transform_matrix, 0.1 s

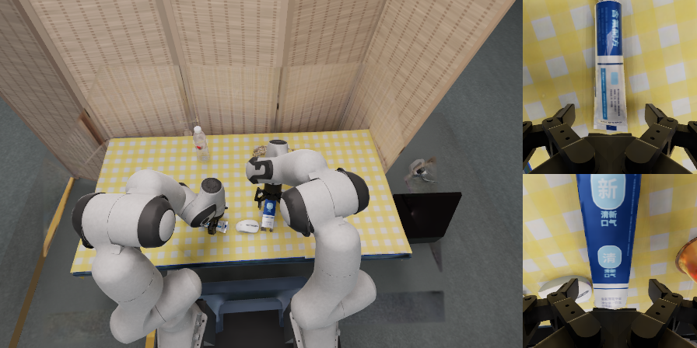R 423 -102 68, -43 7 -90, -17 -98 1, 85. L 372 136 48, 1 5 -100, 97 -22 0, 85. Camera -147 -16 1242, 54 -4 -84, -3 -100 2
right matrix: 0.887 -0.175 -0.428 0.423 -0.161 -0.985 0.067 -0.102 -0.433 0.009 -0.901 0.068; gripper: 0.085
left matrix: 0.224 0.974 0.015 0.372 0.973 -0.225 0.055 0.136 0.057 0.002 -0.998 0.048; gripper: 0.085

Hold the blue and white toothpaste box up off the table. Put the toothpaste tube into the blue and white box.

right matrix: 0.892 -0.166 -0.420 0.428 -0.152 -0.986 0.067 -0.099 -0.425 0.004 -0.905 0.049
left matrix: 0.211 0.977 0.006 0.373 0.976 -0.212 0.043 0.134 0.043 -0.003 -0.999 0.034
